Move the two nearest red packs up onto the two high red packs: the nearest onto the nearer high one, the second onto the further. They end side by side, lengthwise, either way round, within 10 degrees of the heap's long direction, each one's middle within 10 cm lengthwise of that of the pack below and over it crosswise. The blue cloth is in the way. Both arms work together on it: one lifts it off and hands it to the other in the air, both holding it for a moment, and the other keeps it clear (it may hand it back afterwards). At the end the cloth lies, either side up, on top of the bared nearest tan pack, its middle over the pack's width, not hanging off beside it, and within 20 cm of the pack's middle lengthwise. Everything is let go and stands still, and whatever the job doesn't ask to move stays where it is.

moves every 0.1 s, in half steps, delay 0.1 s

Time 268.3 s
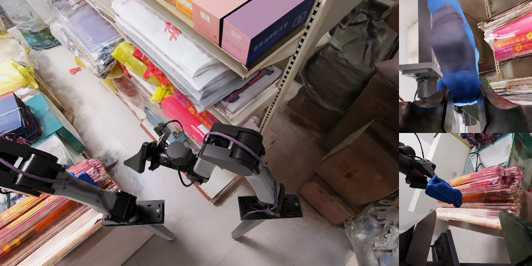C562 R441693332407508535528577558086 L388700310542589516488488599028

L388560452527482553500
L393560454523482552500
L392566452523480552500
L391572449522480554500
L392572452519482550500
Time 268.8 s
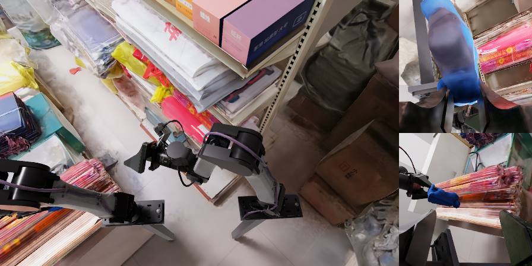C562 R441693332407508535528577558086 L380705299527591532474475593028

L394580446519482550500
L395588444520480548500
L403590447516482547500
L401594444516480547500
L400594442515480551500
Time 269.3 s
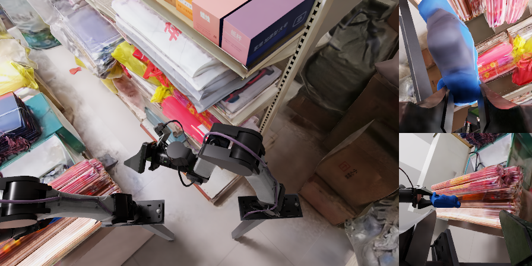C562 R441693332407508535528577558086 L372714289509589545462461584028

L402592443515480551500
L405594440513478550500
L404596437512478552500
L406592438510480551500
L409596437510478551500
